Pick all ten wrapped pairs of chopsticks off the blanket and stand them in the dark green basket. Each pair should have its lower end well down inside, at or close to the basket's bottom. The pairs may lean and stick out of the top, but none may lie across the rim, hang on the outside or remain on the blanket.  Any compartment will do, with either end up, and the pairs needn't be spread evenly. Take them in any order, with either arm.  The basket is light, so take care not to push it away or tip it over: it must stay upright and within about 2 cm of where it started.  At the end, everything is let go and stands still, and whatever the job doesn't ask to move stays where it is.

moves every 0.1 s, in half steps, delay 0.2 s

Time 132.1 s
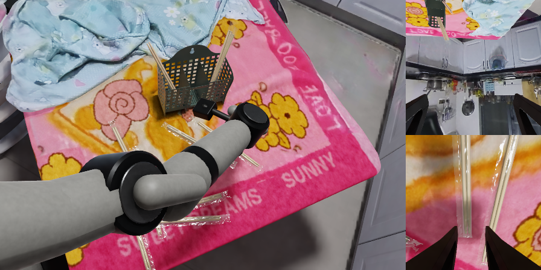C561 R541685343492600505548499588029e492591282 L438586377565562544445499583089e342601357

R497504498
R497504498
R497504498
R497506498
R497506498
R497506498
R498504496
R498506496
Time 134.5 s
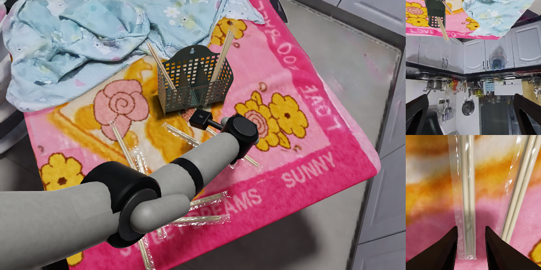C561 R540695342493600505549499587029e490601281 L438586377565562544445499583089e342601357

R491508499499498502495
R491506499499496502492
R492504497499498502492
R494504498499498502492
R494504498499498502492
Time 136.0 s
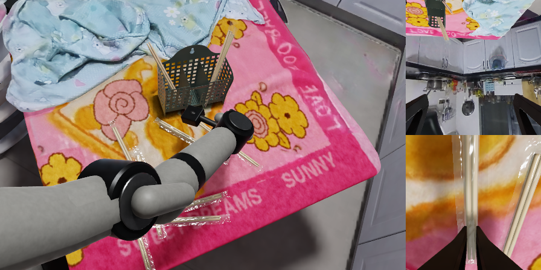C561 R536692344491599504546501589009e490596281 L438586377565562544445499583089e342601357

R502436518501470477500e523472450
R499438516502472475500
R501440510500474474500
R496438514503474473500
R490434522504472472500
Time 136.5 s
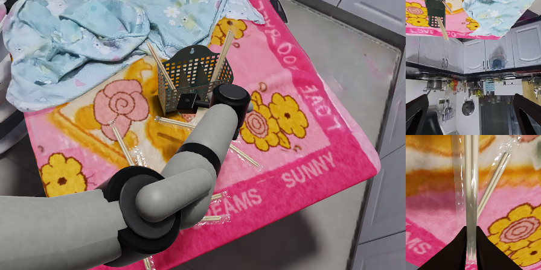C561 R537676349511599505523492597009e495586274 L438586377565562544445499583089e342601357

R491436521505474470500
R492436519506474468500
R488438518506474468500
R485438519506476468500
R484438521508476469500e502470478
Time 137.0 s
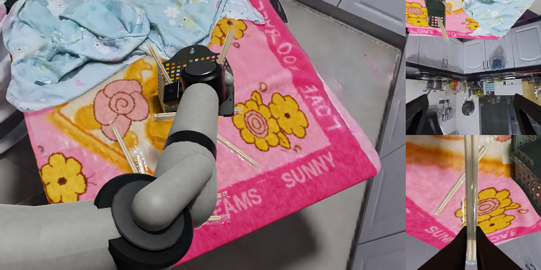C561 R534660355533593516497484599009e496575268 L438586377565562544445499583089e342601357

R484438521508476469500e502474478
R482442520507476471500
R481446519507476471500
R479444522508476469500
R479444522509476468500
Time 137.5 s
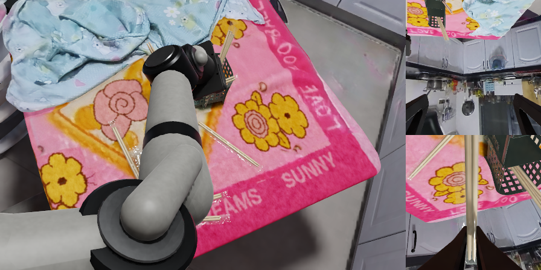C561 R529644362550580531472481594009e496567264 L438586377565562544445499583089e342601357

R477446521510476470500
R477448521510476470500
R477452521509478468500
R473456520511478469500
R469460523510476470500e498494496
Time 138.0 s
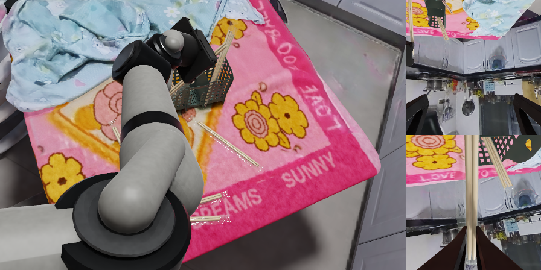C561 R523630368561561550448484584009e495560262 L438586377565562544445499583089e342601357

R466464526510476470500e498498499
R468472524510476470500
R468482520510476470500
R466484526511476472500
R469488525510478473500
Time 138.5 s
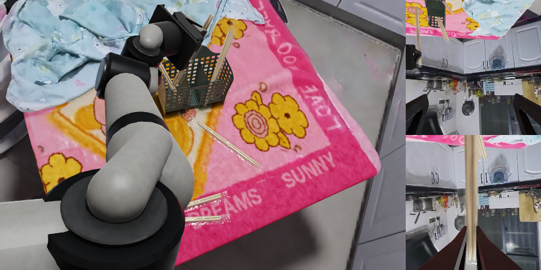C561 R516620374563539567429493570009e494558263 L438586377565562544445499583089e342601357

R480500513506486483500
R481506511505488484500
R481508511505488484500
R479514510504488486500
R481514507504490491500
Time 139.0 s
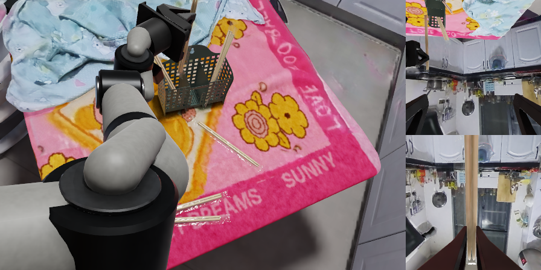C561 R511616380558520579419502559009e493559266 L438586377565562544445499583089e342601357

R487512506503492492500
R488512504503494492500
R488514504502494494500
R487516501500494493500
R490514501500494493500
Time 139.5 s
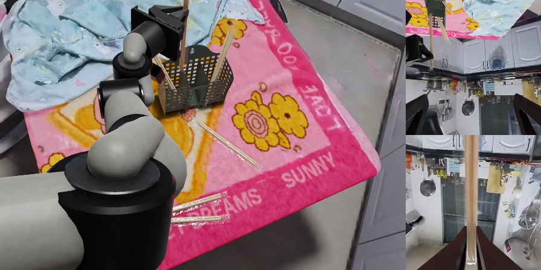C561 R508617382553512584415507553009e493562269 L438586377565562544445499583089e342601357

R492512502500496496500
R494510498
R495510497
R498512496
R498510496
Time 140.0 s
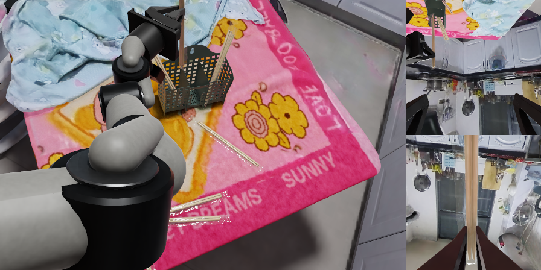C561 R506618383551509585414510550009e492563270 L438586377565562544445499583089e342601357

R498510496
R498510496
R498510496
R498508496
R498506496
R498504499
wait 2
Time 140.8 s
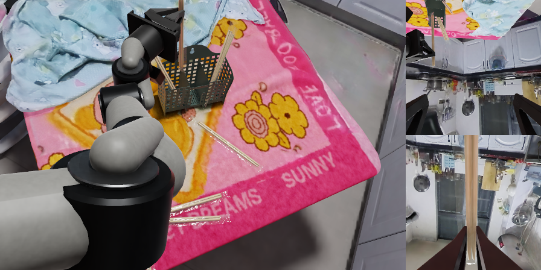C561 R506619383551509586414510550009e492564270 L438586377565562544445499583089e342601357

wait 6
R501530498497500501509
R501560498495500504500
R500556496494500506500
R499554497
R502558501
R503576499
R497552498
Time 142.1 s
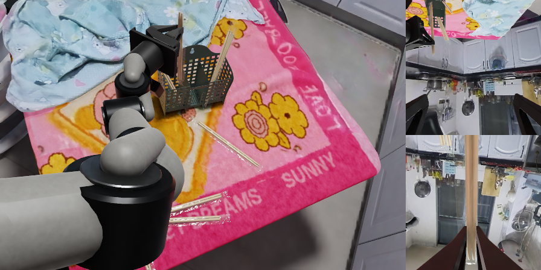C561 R507630382552512585414510551010e493571272 L438586377565562544445499583089e342601357

R497546501
R501552503504498498500
R503556499e493556503
R497544498e494542501
R499532502
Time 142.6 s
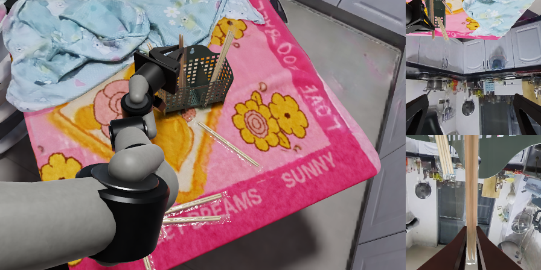C561 R508645382552511585414511551010e492582275 L438586377565562544445499583089e342601357

R506522502
R501514503
R498502503502500501520
R500498504502500501520
R502496504502500501513
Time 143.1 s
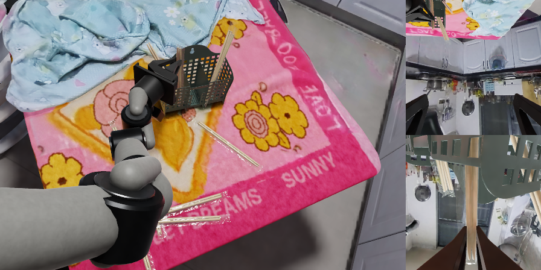C561 R508653381551512585414511550013e491589275 L438586377565562544445499583089e342601357

R502496504
R503494502
R503494502
R503494502
R498468489498502503500
R490442475495504508500
R505448467487510516500
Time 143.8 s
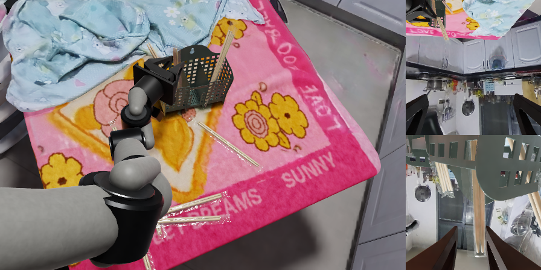C561 R507652381551512585414510550029e491588274 L438586377565562544445499583089e342601357

R527478458479516522500
R534500451475516527500
R528498454477514528500
R533504450477516528500
R533512445477516528500
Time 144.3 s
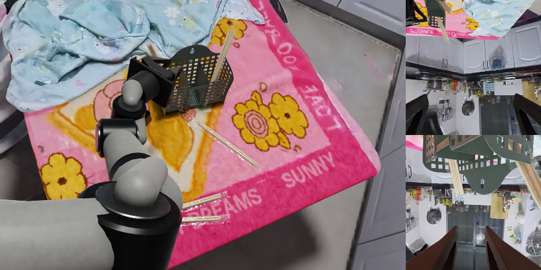C561 R507647372554534577418501557029e495575267 L438586377565562544445499583089e342601357

R535520442477514528500
R535524442477514528500
R535526442477514528500
R532528440477514528500
R521514464487510516500
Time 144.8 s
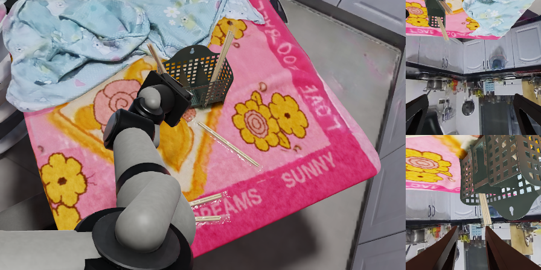C561 R513654358550562560426495567029e496568258 L438586377565562544445499583089e342601357

R526514464487510516500e502500478
R529524452483512522500
R528522456485512519500
R524530451485512519500
R518534450484512525500
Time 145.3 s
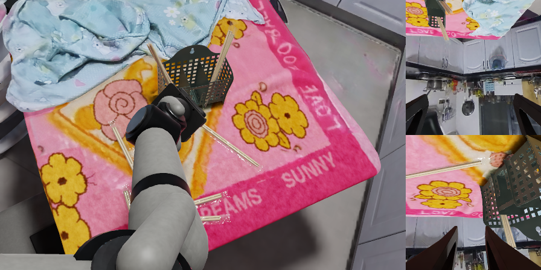C561 R519659347543578546434493574029e497566253 L438586377565562544445499583089e342601357

R517524463489508521500
R525526454487512520500
R520532451484512525500
R518524462488510518500
R518526462487510520500
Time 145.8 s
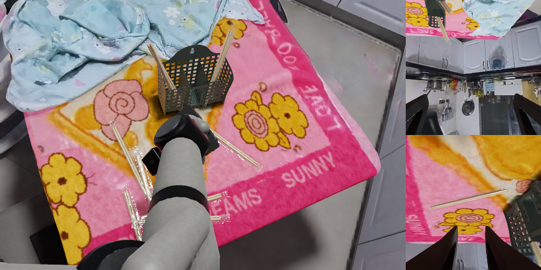C561 R524667335532590530441493581029e497567252 L438586377565562544445499583089e342601357

R511532457484512528500
R516526465490512520500e504522500
R511530464489512521500e503528502
R506534461485512523500
R511528464488512518500
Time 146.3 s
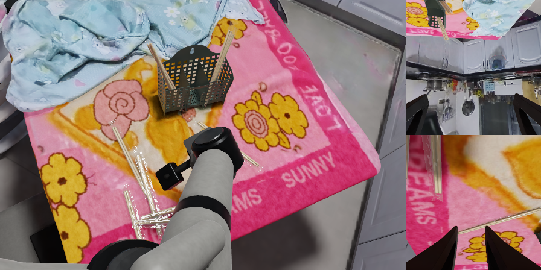C561 R529674325518597516450495587029e498571253 L438586377565562544445499583089e342601357

R502524475491510518500
R500522486492508519500
R501520487492508516500
R499518487493508515500
R495510497498506511500
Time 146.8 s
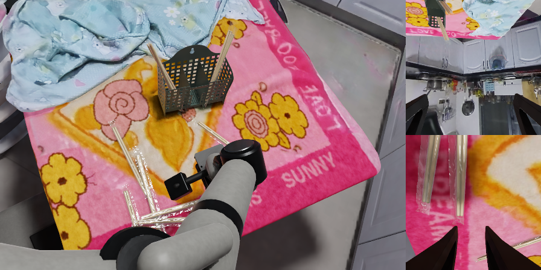C561 R532681316504600504459498591029e498577257 L438586377565562544445499583089e342601357

R496508500499504509500
R497508498496504509500
R498508499497506508500
R494508501497504508500
R494506501499504509500
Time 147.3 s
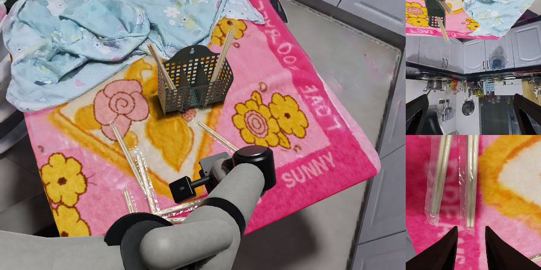C561 R533685313498600499463500593029e498581261 L438586377565562544445499583089e342601357

R496506502499504509500
R497506501498504506500
R497504501
R496498502
R498496503
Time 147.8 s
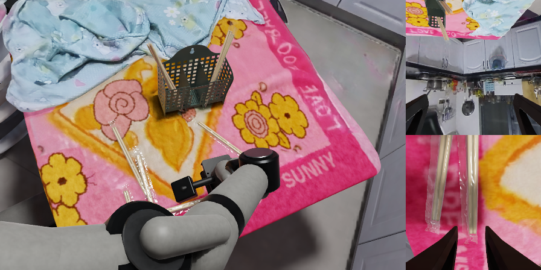C561 R532687313493600497466500594029e497584264 L438586377565562544445499583089e342601357

R499496502
R501496503
R500494504
R500494504
R501496503
R501496503
R500494504
R500496504
R500496504
R500494504
R498496503
R498496503
R498514503
R498532503
R493536503
R490530505
R495516508
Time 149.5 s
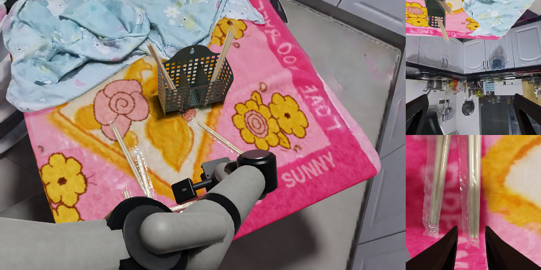C561 R533690313494600496466501594029e496586266 L438586377565562544445499583089e342601357

R496510507
R494508506
R497508505
R498506503
R497504505
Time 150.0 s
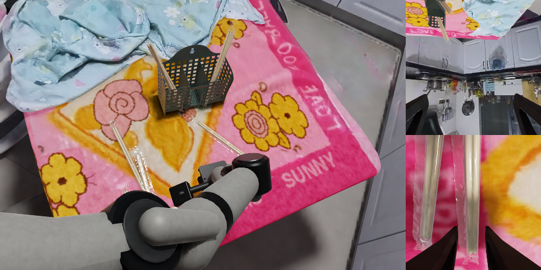C561 R532696313493600496466501594029e495590269 L438586377565562544445499583089e342601357

R497502505502500504495
R497502505503502502495
R496502502502502501492
R496500502502502501492
R497500501502500501492
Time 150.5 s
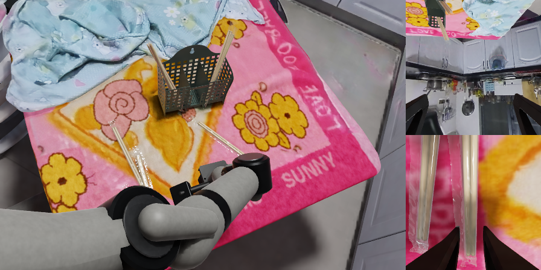C561 R532696313492600497466500594023e495591270 L438586377565562544445499583089e342601357

R497500501502500501492
R499500497501500503493
R500500496499502502495
R502500494500502500495
R498500499502502501495
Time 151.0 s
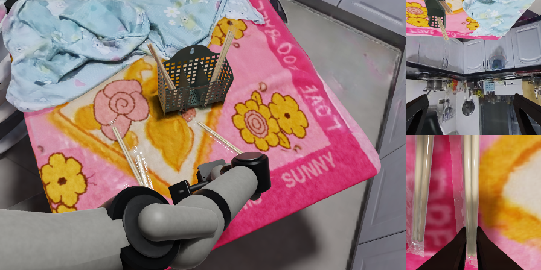C561 R532696314492600498465500594010e495591270 L438586377565562544445499583089e342601357

R499500497501502503495
R498474499501502503506
R502450494
R508428510510492492500
R522418521521484483500
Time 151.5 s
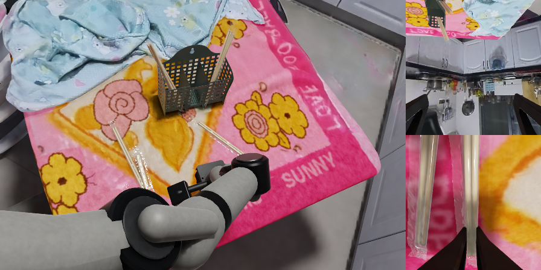C561 R529695313490599496465500594009e495589268 L438586377565562544445499583089e342601357

R511418531525480480500e515442429
R507420533525480480500e509448434
R504420538526480479500
R503420543527480477500
R497422546525480476500
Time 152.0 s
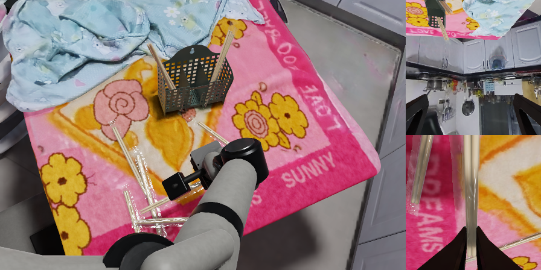C561 R529678320503599513450490586009e498577254 L438586377565562544445499583089e342601357

R495422549525482476500
R493422551527482477500
R493422551527482477500
R491426551527482477500
R487426553528480475500e496486473
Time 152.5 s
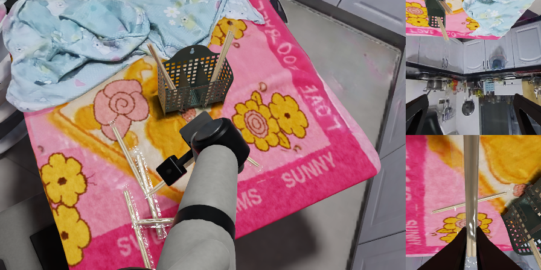C561 R527660333518592536433485573009e497567246 L438586377565562544445499583089e342601357

R485428552527480477500e496492476
R487428553529484478500
R484432554527484477500
R480432556527482477500
R478434555527480477500
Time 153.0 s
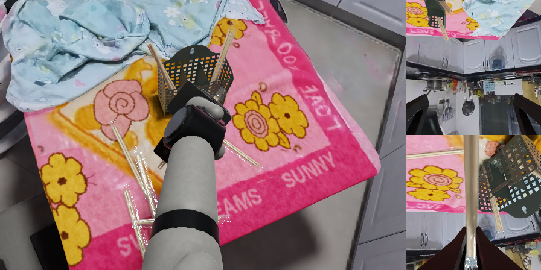C561 R523644346528575559419485557009e497564242 L438586377565562544445499583089e342601357

R478436555527482477500
R476440556529482478500
R472442558529480478500
R469448556527480480500
R467456555527482480500
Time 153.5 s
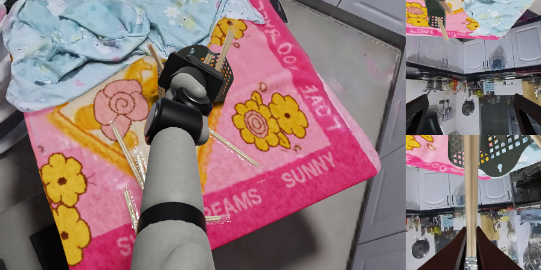C561 R519628360532552579409492541009e497564243 L438586377565562544445499583089e342601357

R467466555527482480500e507538519
R471472553525484483500e507542522
R484484532515490491500
R486486529515492491500
R487484532518492488500
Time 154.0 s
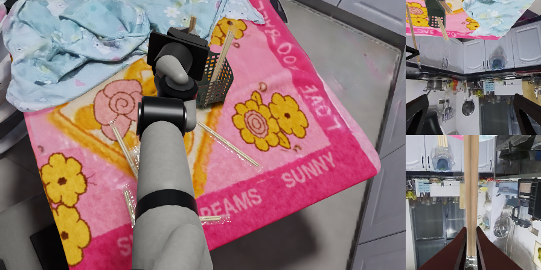C561 R511619373526528592404501527009e498570247 L438586377565562544445499583089e342601357

R484490532515490491500
R485492526513492494500
R495490516509496497500
R494494513507498497500
R496494514508496495500e497494519
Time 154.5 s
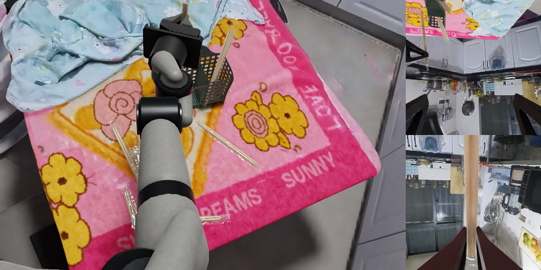C561 R508618379521515597402506521009e498575252 L438586377565562544445499583089e342601357

R496494514508496495500e498490522
R495498511505496496500
R497488512507498497500
R495492511505498496500
R495494511505498496500
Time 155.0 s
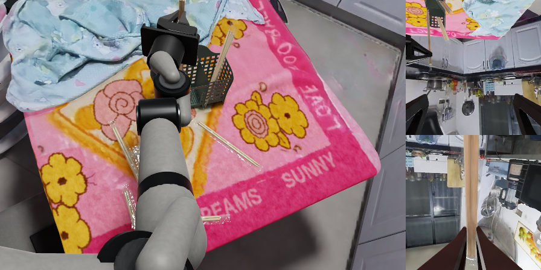C561 R506618381520510598402508519009e498576255 L438586377565562544445499583089e342601357

R497496508e497486519
R501498503e497484515
R503494502
R508484505
R507486504
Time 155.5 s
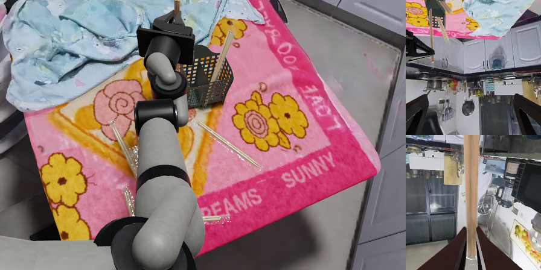C561 R504619383518507598402509517009e497575258 L438586377565562544445499583089e342601357

R508488503
R508490503
R508490503
R508490503
R506490502
R506488502
R506492502
R506492502
R506492502
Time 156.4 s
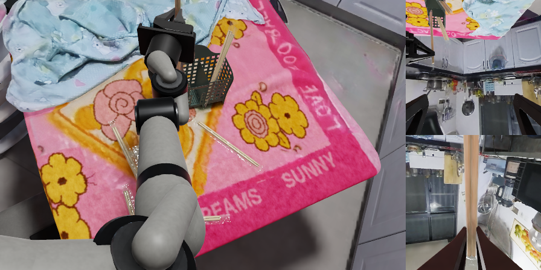C561 R505618383518507598402510517009e497575258 L438586377565562544445499583089e342601357

R504492500
R504494500
R503494502
R502496501
R503496499
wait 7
R503528499500498500509
R506558499498498499500
R503560499
R491564499
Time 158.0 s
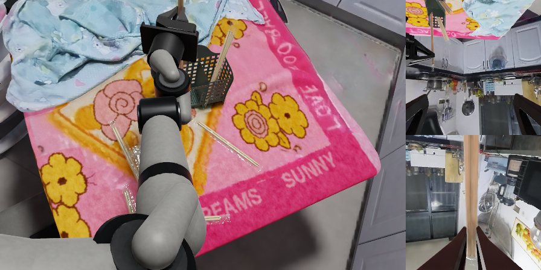C561 R507619383519506598402510518010e497576259 L438586377565562544445499583089e342601357

R488568500e490528530
R493586496e487532535
R493588496
R494576501
R488558500
